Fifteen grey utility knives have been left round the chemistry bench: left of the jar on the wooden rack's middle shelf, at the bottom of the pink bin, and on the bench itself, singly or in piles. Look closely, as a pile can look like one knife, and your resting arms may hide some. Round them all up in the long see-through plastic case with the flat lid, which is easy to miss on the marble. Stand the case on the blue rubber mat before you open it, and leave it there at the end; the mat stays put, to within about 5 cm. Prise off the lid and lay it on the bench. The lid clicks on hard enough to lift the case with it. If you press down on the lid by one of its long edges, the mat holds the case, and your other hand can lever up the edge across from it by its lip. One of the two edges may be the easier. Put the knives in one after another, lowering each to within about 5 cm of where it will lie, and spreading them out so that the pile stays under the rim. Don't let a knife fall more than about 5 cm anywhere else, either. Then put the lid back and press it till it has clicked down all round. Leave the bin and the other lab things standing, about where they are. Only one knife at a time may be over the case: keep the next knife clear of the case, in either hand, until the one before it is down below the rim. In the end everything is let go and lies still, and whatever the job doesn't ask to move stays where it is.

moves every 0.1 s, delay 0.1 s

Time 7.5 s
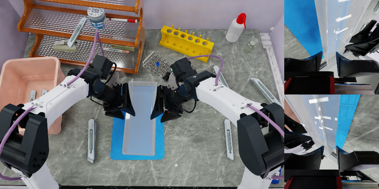C565 R509697321439579496579561496044 L483696324557582498582443499050

R508479512509499542500 L497465499504501501500
R501479511510498546500 L496475496503501501500
R488479512512498539500 L494483495
R478482513512498531500 L495487496
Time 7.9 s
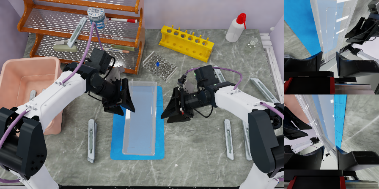C565 R516697321416554499553584490041 L483688325557582499582443499050

R479484513510498520500 L496487498
R484485512508499513500 L496487499503501501500
R492486510506499508500 L496488500503501501500
R496489508505500506500 L497491501503501501500
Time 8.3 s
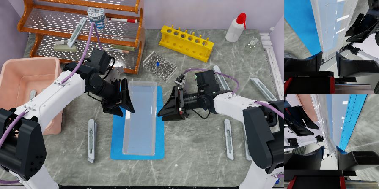C565 R512696323408538502538592496041 L483687324557582498582443499050

R498492506504500504500 L498496500
R498492506503500504500
R499494504502500503500 L499503500
R500496503 L500502501
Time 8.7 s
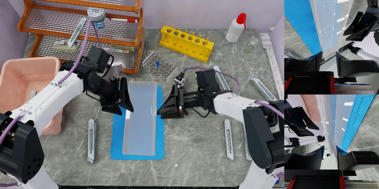C565 R511694324406535502535594499041 L482684324557582500582443497050

R500498502 L500502501
L501502500
hold
hold
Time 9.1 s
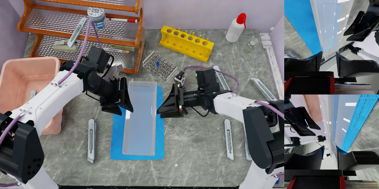C565 R511693324406533502533594500041 L482685324556583500583444497050

hold
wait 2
R496500499500502499500 L500502501500500500460
R491500499 L500501501500500500460
R488499499501504499500 L500509502500501512460
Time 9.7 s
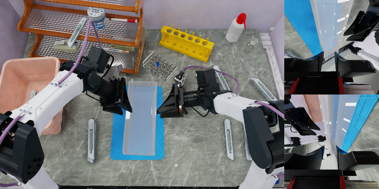C565 R511693324406533503533594499041 L482685324556583500583444497026

R485498499501505499500 L500516502500503524488
R489498502502505499500 L499521503500503526495
R493496505503505499500 L497527498498502523500
R497494508505504499500 L490523494496499516500
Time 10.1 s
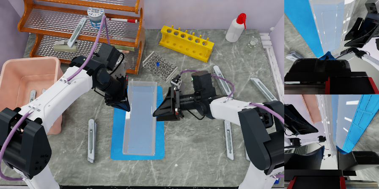C565 R507694322406533502533594496041 L484686326546589502589454492000

R499495507504504499500 L488515496496498510500
R499496506504503498500 L491508498497498506500
R499496505504503498500 L494506498497498504500
R499496504504503498500 L496505498497498503500
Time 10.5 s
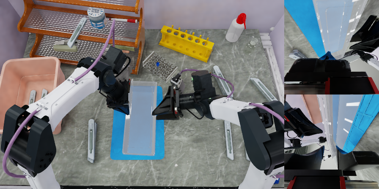C565 R507694323406533504533594496041 L483690325536593501593465490000

R499495503503502499500 L497505498497498503500
R499496501 L497504498498498502500
R500498501 L498503499
hold
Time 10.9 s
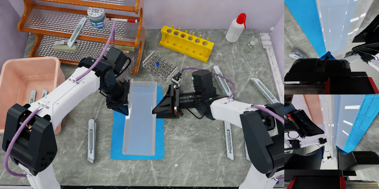C565 R507693324406534507534594498041 L482691324533594499594467491000

hold
hold
R500500499 L499505499
R499499499 L498509499
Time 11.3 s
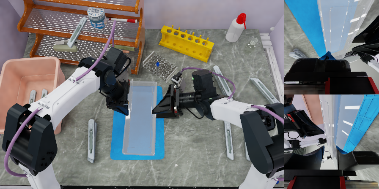C565 R507693324406534508534594498041 L482691325533594499594467492000

L499512499
R499498500 L501515498
R498498500 L502517498
R498497500 L503518499
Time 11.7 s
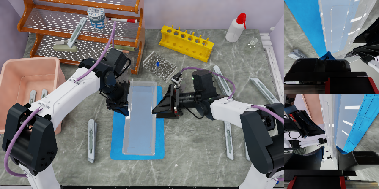C565 R507693324406534508534594498041 L482692324533594499594467493000

R498495500 L504519499
R497492500 L504521498
R497489500 L504523499
R497487500 L504525499
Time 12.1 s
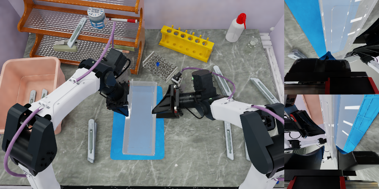C565 R507693324406534508534594498041 L482693324533594500594467493000

R496485500 L504524499
R496484501 L504524499
R495483501 L504524499
R495481501 L504524499
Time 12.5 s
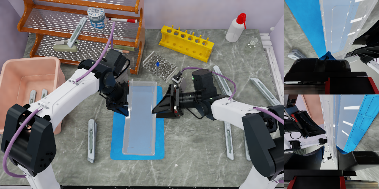C565 R507692324407536509536593497041 L482693324534594500594466494000

R494478501501498502500 L504524499
R494476501501497503500 L504524499
R494473501501497504500 L504524499
R493471501502496505500 L504524499
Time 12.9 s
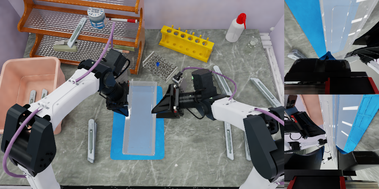C565 R507692324408538510538592496041 L482693324534594500594466494000

R493469501502496505500 L504524499
R493467501502496505500 L504524499
R493469501502496506500 L504524499
R493472501503496506500 L504524499
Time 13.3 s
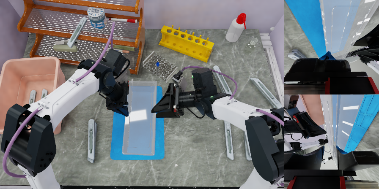C565 R506690324408539509539592495041 L482693324534594500594466494000

R493475501503496506500 L504524499
R493476501503496506500 L504524499
R493479501502496506500 L502516500
R493481501502496506500 L500509501
R494482501503496505500 L500510501
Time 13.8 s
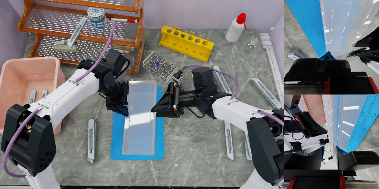C565 R506689324408539509538592495041 L482693324534594500594467494000

R494483501503496505500 L501510501
R495484501503496505500 L502510501
R495485501503497505500 L502510500
R496485501503497505500 L503510501
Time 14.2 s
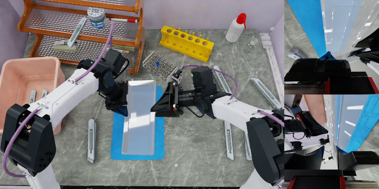C565 R506688324408538509538592495041 L481693324533594500594467495000

R496485501503497505500 L503510501
R496486501503497504500 L503510501
R497489501502497504500 L503510501
R498495501 L503510501
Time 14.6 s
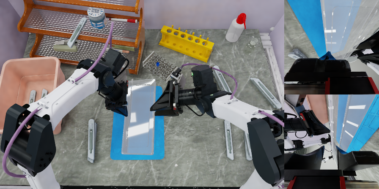C565 R505685324406535507535594497041 L481693324533594500594467495000

R500503501 L503511500
R501507501 L503511501
R502508501499502497500 L503511501
R502508501499502497500 L502510501
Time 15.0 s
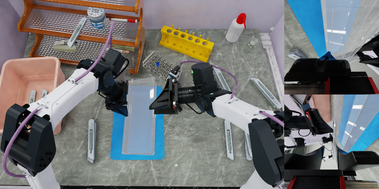C565 R504682324405532506532595500041 L481693324534594500594466495000

R502508501499502497500 L502510500
R502508501499502497500 L503510500
R502508501499502498500 L503510500
R502508501499502498500 L503509500
R502507500 L503509500
R501507500 L503510500
R501506499 L503509500
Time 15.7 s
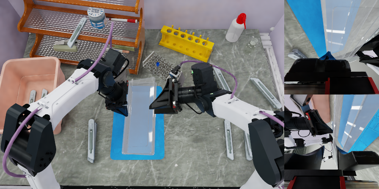C565 R504683325406533507533594500041 L481693324534594500594466495000

R501505498 L503509500
R501505498 L503509500
R501504498 L503509500
L503509500
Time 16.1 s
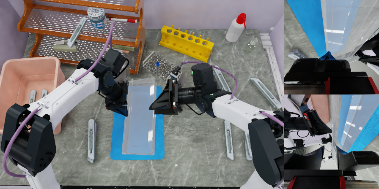C565 R504684325406534508534594499041 L481693324534594500594466495000

L503509500
L503509500
R499504500499500500489 L503509500
R498507500499500500489 L503509500
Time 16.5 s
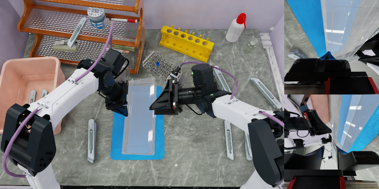C565 R504684325406534508534594499039 L481693324534594500594466495000

R497510500499500500492 L503509500
R496512500 L503509500
R496508500499500501470 L503510500
R496504500500500501470 L503509500
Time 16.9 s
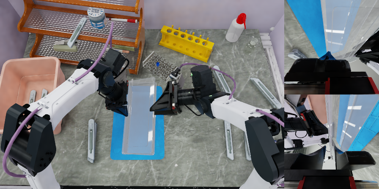C565 R504686325406534508534594499024 L481693324534594500594466495000

R498501500500500501481 L503509500
R498500500500500500493 L503509500
R498500500500500500493 L503509500
R498500500500500500493 L503509500
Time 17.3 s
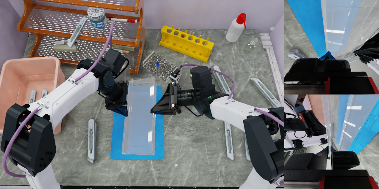C565 R504687325406533508533594499007 L481693324534594500594466495000

R498500500 L501505500
R498500500 L500500500
R498500500 L497493500
L493485500
L484471500
L476456500
R497498501 L474450500
R496496501 L472448499
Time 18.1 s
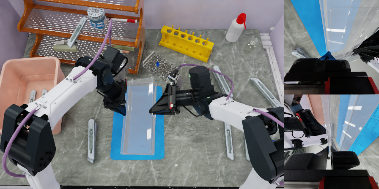C565 R503687325406533508533594499007 L479689325532595499594468494000

R493492501499500501494 L479459494
R492487502 L486467490
R494480502500500505494 L492472490501502498500
R496472503501500508494 L494473493502502498500
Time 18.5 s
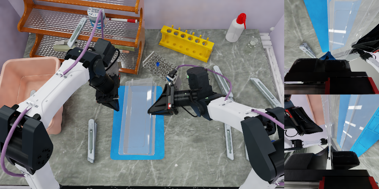C565 R501687324406533508533594497007 L474684326531595497595469494000

R497467504502500510494 L495474495503501497500
R499464502503499511494 L496474497503501497500
R500469499503498509494 L497476498503500497500
R502474496503497507494 L498482498502500497500
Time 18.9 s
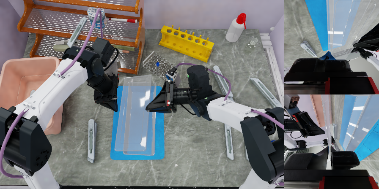C565 R500684326405530510529596496007 L473682325531595497595469493000

R503478495503497505494 L500492498
R504480495503497505494 L501501497
R504481495503497504494 L502504499
R504481495503497504494 L502505500
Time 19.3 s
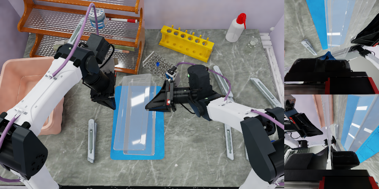C565 R499682326404527510526596496007 L472676325533594500594467492000

R503483496503497503494 L501505500
R502489497502498502494 L501505501
R502497499 L500505501
R501503501 L500505501
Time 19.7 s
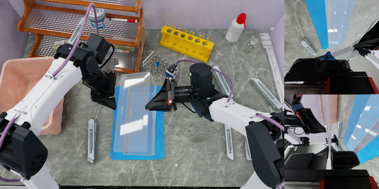C565 R499676324403523507523597500007 L473676324534594499594466492000

R501504502 L500505501
R501504502 L500505501
R501504502 L500505501
R500504502 L500504501
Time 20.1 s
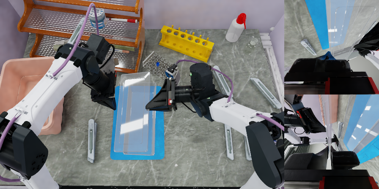C565 R499676324403522507523597500007 L473677325534594499594466492000

R500504501 L500502501
R500503501
R500503501
R500503501
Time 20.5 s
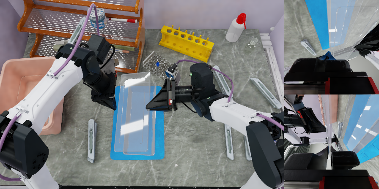C565 R500676324403523507523597500007 L473677325533594499594467493000

R500502501
R500502502
R499502502
R516501500 L487508488505497506540
R534500499 L473515477510494512540
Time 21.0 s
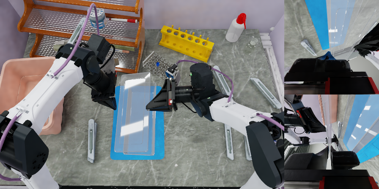C565 R500677324403523507523597500007 L473678325534594499594466493003

R554499496 L455521462517489519540
R566495489 L446514462527486523516
R568492481500496500494 L446516469532485524513
R567493476500494500494 L449523476532485524506
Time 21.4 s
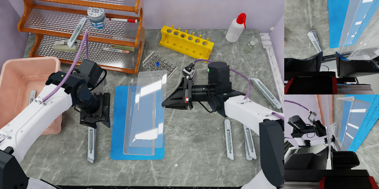C565 R516679327404526513526597498007 L459687309518598508598482497050

R564502476499492493494 L464529491524488519500
R562509476499491488494 L476531502518490514500
R553526474496491483494 L489517514514492508500
R548541471493492479494 L496506516511495505500
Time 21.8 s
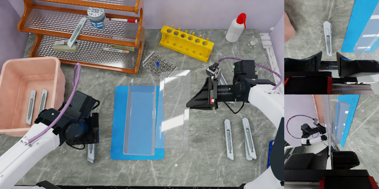C565 R537680326407533513533594501007 L448697301501597526600499503053

R532545473493493481494 L499496515510496503500
R517541479495493486494 L500495512508497502500
R506536487497495492494 L499495508506498502500
R502535489497497495494 L499496506505498502500
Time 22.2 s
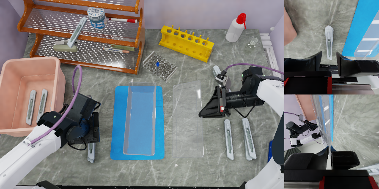C565 R547692321413549508549587499007 L447698303499595531600499505053

R500526491497498498494 L499496505504499502500
R499516494 L499496503503499501500
R498507496 L499497502
R498505495 L499498501
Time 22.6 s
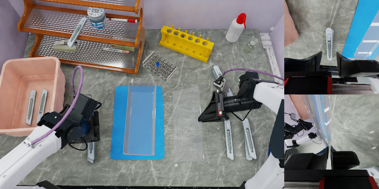C565 R548698320414551506551586498007 L447698304497594533600501506053

R498505495
R498505495
R498504496
R499504496
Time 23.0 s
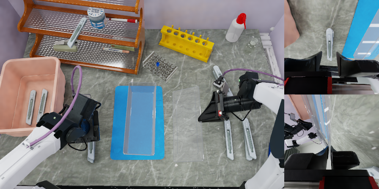C565 R548698320414551506551586498007 L447697305497594535600501507053

R499503497
R500503497
R500502497
R500502497
R500502497
R500502498
R500502498
R500502498
R500502498
R500502499
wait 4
R501501500499500499514 L501506500
R501501500499500499510 L500513500
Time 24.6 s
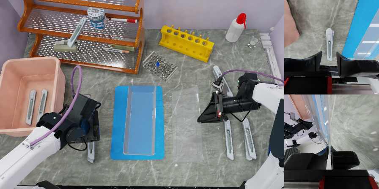C565 R547699319414550505550587498007 L447697305497594535600501507053

R506503500499500494522 L500518500
R510499502501501493512 L500521500
R510502504502502490516 L501515502
R509505505502502487507 L502508503
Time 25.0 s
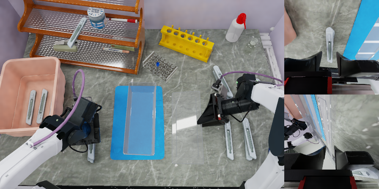C565 R550704317419559502559581497030 L447702304497594534600501507053

R507507506503503483509 L502503504
R505506508504503480505 L501502503
R508495510505503485500 L500502501
R513488511506502489500 L500502501
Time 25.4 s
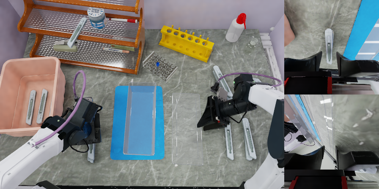C565 R551708316430571498571570494039 L447703304497594535600500507053

R522472510506503492500 L500502500
R528456508506504493500 L500502500
R538451503513506482514
R541450496519507475514
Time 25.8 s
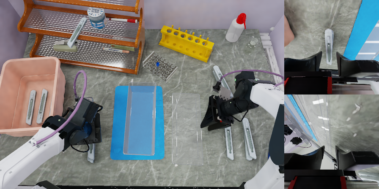C565 R556705315439579499579561494041 L447703305497594535600500507053

R540464486522507467510
R539481479520509464500
R538502478518511462500
R537513484520512461500
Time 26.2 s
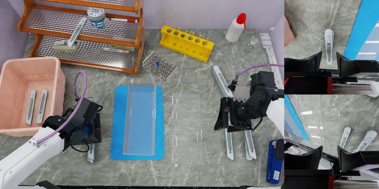C565 R568696308468593516594533500053 L447703305497594535600501506053

R530518497519511470500
R524518509518510479500
R515509520515508490500
R508501522513506496500
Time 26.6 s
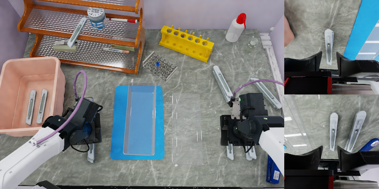C565 R575704299499597524600502497053 L447703305497594535600501506053

R502492522511504500500
R499491520510503502500
R498491516508503502500
R497492514507503503500
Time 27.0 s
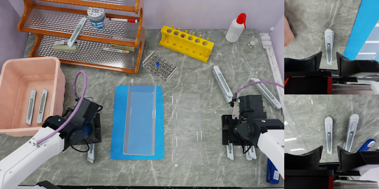C565 R577705301504596528600498495053 L447703305497594535600501506053

R497492512506502503500
R497492510505501502500
R497493508504500502500
R497494506503500502500
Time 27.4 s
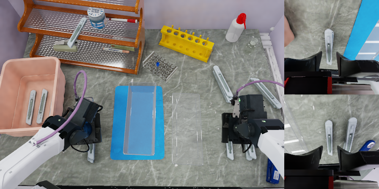C565 R577705303504595531600498493053 L447703305497594535600501506053

R498495504
R498496503
R498497503
R499498502
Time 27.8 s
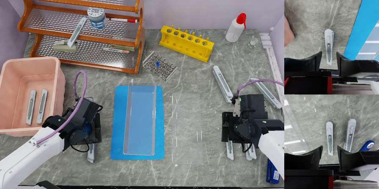C565 R577704304503594533600499493053 L447703305497594535600501506053

hold
hold
hold
hold
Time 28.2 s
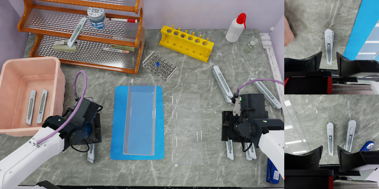C565 R577703305502594534600500493053 L447703305497594535600501506053

R501507499 L500500500500500501460
R501513499 L500500500500500501460
R501519499 L500500500500499501460
R501525497 L499500500501499500478
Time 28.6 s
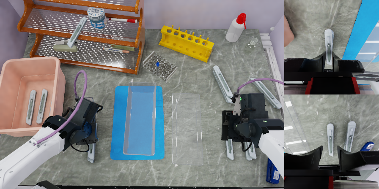C565 R577703306502593536600500493053 L447704305497594534600501506022

R502525493497500500500 L499499500501499500478
R502519492496500500500 L499499500501499500478
R501513493 L501483501
R502511492 L504466502
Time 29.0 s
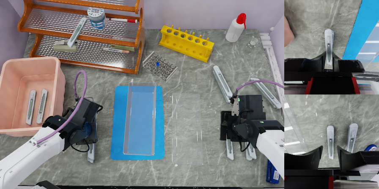C565 R576707307502593536600501493053 L447704305497594534600501506022

R502512491497500499500 L522453510501501498490
R502512491496500499500 L541444519502502496490
R502511491496500499500 L558455525502503494490
R502507493 L565474523499503494490
